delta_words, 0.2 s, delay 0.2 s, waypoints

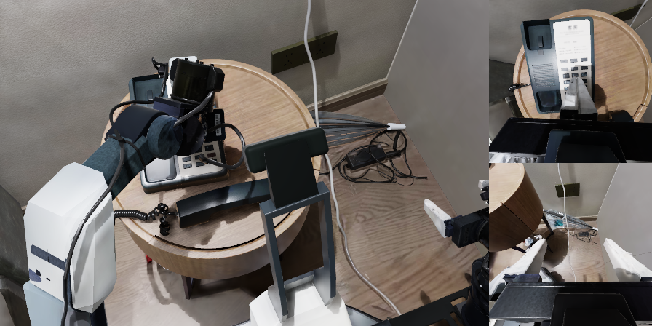R 362 852 334, -31 50 81, 94 4 34, 101. L -87 790 445, -3 82 56, 100 -1 6, 0. Camera 877, 0 91 42, 100 0 0

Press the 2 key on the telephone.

L down 16 away 10 ccw 6 tipleft 1
